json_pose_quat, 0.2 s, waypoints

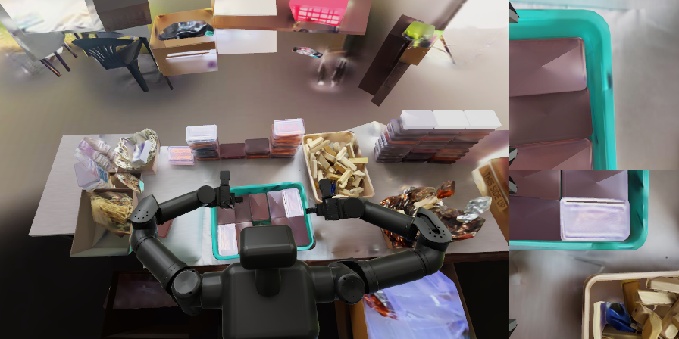R 339 -286 241, 28 1 -96, 6 -100 0, 107. L 427 151 173, 22 -2 -97, -1 -100 2, 106. Camera -41 34 1436, 46 -2 -89, -5 -100 -1
{"right": {"position": [0.339, -0.286, 0.241], "rotation": [0.003, -0.989, -0.032, -0.142], "gripper": 0.107}, "left": {"position": [0.427, 0.151, 0.173], "rotation": [0.009, 0.994, -0.006, 0.112], "gripper": 0.106}}

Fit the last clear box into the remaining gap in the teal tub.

{"right": {"position": [0.339, -0.285, 0.241]}, "left": {"position": [0.447, 0.190, 0.160], "rotation": [0.010, 0.990, -0.006, 0.142]}}
